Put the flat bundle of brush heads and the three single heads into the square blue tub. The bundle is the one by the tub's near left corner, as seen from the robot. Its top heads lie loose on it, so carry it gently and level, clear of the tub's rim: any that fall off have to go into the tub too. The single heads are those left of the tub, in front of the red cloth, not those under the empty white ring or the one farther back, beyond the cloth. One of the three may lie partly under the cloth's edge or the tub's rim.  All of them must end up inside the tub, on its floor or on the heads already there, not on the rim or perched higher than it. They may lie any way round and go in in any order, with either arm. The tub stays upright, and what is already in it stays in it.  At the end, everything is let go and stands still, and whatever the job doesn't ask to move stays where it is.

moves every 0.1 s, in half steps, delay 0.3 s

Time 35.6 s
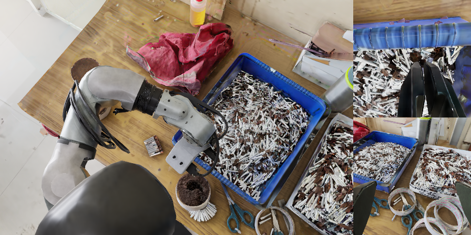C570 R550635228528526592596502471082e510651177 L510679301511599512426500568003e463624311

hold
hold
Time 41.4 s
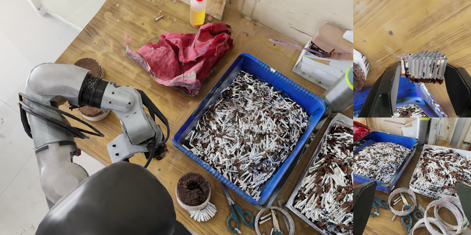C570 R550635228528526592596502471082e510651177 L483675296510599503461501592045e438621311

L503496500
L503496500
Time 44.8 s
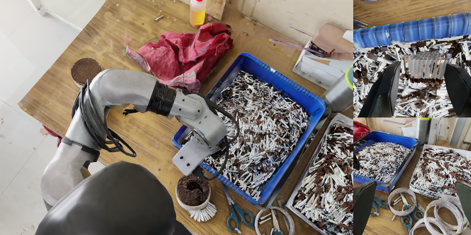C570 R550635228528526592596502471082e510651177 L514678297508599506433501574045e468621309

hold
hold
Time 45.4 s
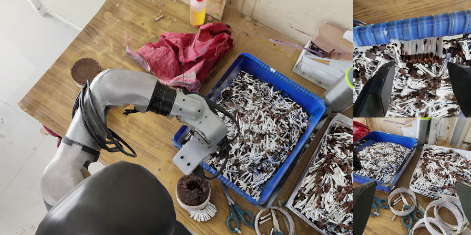C570 R550635228528526592596502471082e510651177 L514678298508599507432500574057e469621309

L474416510
L449416524
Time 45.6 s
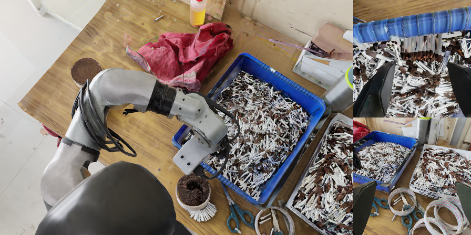C570 R550635228528526592596502471082e510651177 L514676298508599507432500573057e468620309

L431426531
L419446538
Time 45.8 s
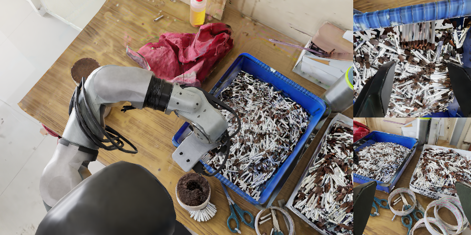C570 R550635228528526592596502471082e510651177 L513670299509599508431500573057e466617309

L418464534497506503500
L432484529497506503500e439484496
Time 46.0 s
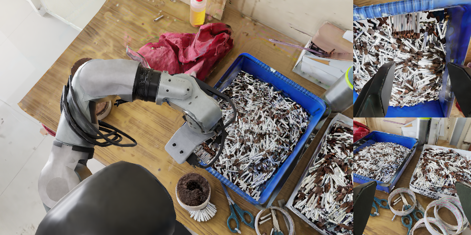C570 R550635228528526592596502471082e510651177 L509662303509599508431500572057e461614310

L449492522499506501500e455484492
L470506508498504504500
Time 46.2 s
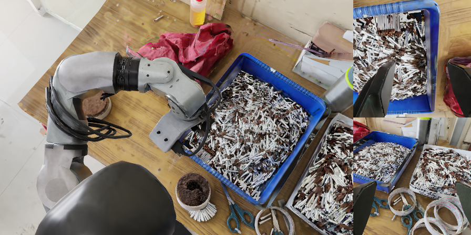C570 R550635228528526592596502471082e510651177 L502657307509599508430501572057e453612310

L482512500497502506500
L494508497
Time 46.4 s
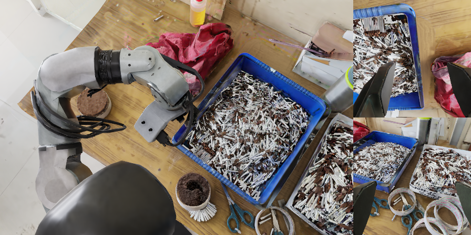C570 R550635228528526592596502471082e510651177 L496654310510599509431501572057e448611310

L497504500
L497504500
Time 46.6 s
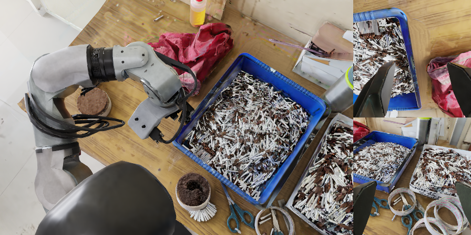C570 R550635228528526592596502471082e510651177 L493655311509599508431500573057e446609310

hold
hold
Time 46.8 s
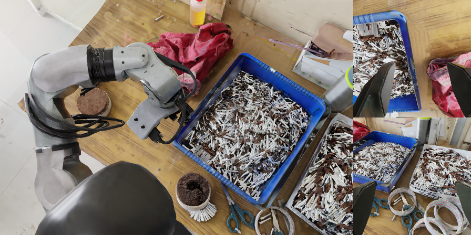C570 R550635228528526592596502471082e510651177 L493655311509599508432500573057e446609310

hold
hold
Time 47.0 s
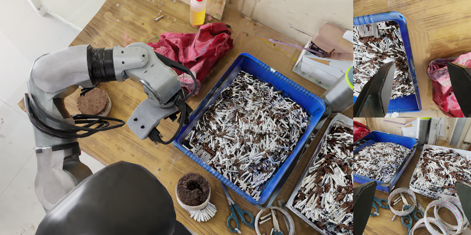C570 R550635228528526592596502471082e510651177 L493655311508599508432500574057e446609310

hold
hold
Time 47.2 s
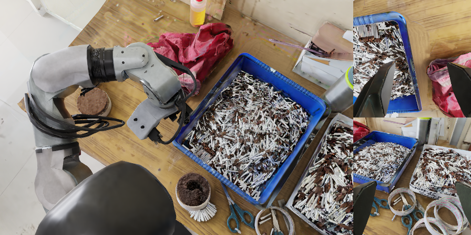C570 R550635228528526592596502471082e510651177 L493655311508599508432500574057e446610310

hold
hold
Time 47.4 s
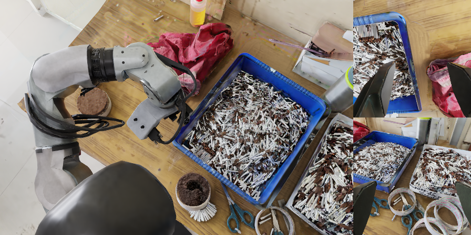C570 R550635228528526592596502471082e510651177 L493655311508599508432500573057e446610310

hold
hold
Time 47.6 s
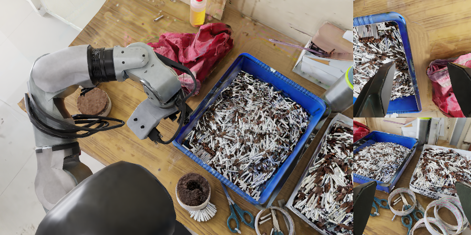C570 R550635228528526592596502471082e510651177 L493655311508599507432500573057e446610310

hold
hold
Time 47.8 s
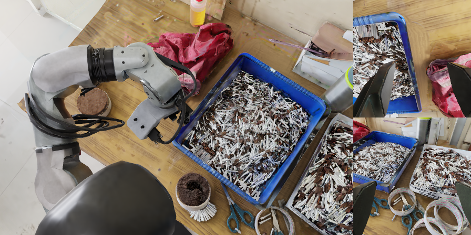C570 R550635228528526592596502471082e510651177 L493655311508599507432500573057e446610310

hold
hold
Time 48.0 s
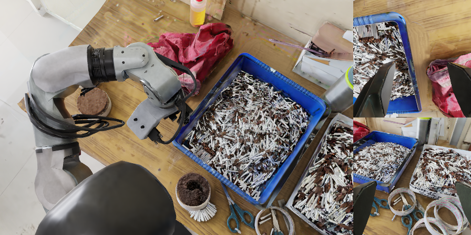C570 R550635228528526592596502471082e510651177 L493655311508599507432500573057e446610310

done
